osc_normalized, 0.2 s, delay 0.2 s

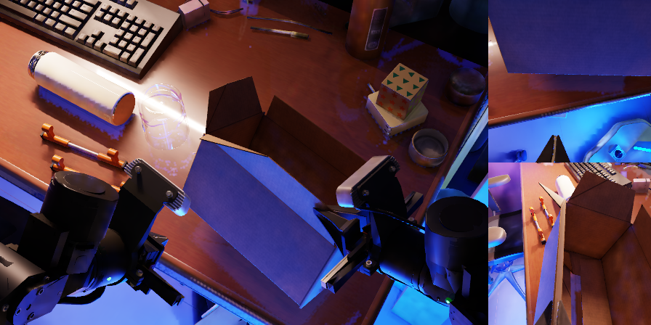R 320 -71 218, 60 71 -36, 72 -68 -15, 3. L 279 123 215, 49 -41 -77, -63 -77 1, 0. Camera -5 6 874, 52 3 -86, 2 -100 -2

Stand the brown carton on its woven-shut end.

[-0.128, 0.082, -0.093, -0.141, -0.157, 0.033, 1.00, 0.000, 0.000, 0.000, 0.000, 0.000, 0.000, 1.00]
